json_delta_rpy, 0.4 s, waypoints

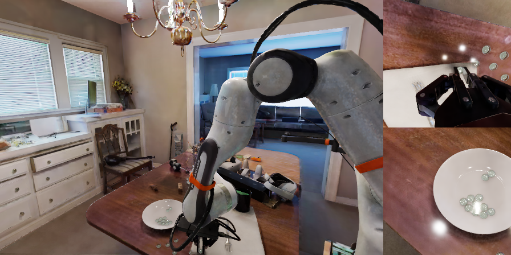R 471 16 16, 1 0 -100, 94 34 1, 18. Camera 123 515 621, 61 -77 -20, -78 -62 0

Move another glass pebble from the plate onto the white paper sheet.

{"arm": {"position": {"x": -0.6, "y": 0.8, "z": -5.1}, "rotation": {"roll": 0.0, "pitch": 0.5, "yaw": 0.1}, "grip": 0.04}}
